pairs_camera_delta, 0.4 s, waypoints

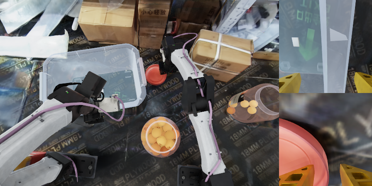R 157 -122 884, 1 25 97, 99 -15 3, 30. L -171 63 629, 2 17 99, 16 97 -17, 66. Camera 844, 0 -27 -96

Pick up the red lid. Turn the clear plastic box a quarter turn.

R: position x=-1 y=+2 z=+1 rotation rx=-0.4 ry=+0.0 rz=+0.0 grip=-1 | L: position x=-5 y=+11 z=+10 rotation rx=-1.8 ry=-1.4 rz=-0.2 grip=+1
